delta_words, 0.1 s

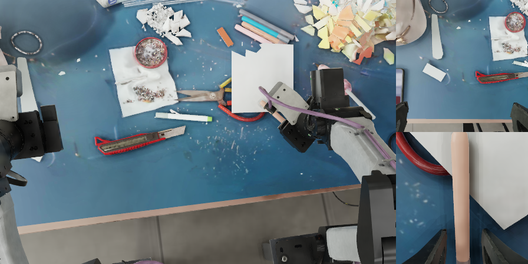R 196 1036 244, -27 94 22, 65 1 76, 29. L -274 748 178, -5 89 46, 99 -1 12, 90. Camera 1056, 0 98 21, 100 0 0

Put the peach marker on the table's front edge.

R close 29 L right 0
